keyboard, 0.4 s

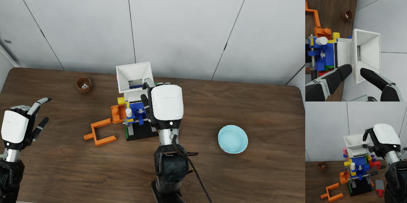R -25 644 347, -35 68 64, -9 -70 70, 13, tips 1 140 178, -6 169 174, -16 123 108, -30 128 112, -51 130 118. L -350 758 334, 52 59 62, 31 -80 51, 70, tips 53 116 170, 49 206 163, 39 129 100, 54 131 101, 76 130 103. Camera 1005, 0 90 44, 100 0 0

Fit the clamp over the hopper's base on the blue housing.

R> d10 r6 w3 i2 l1 z6 L> d7 f7 k2 e1 j1 z17 thumb 1 -3 0 index 1 3 -1
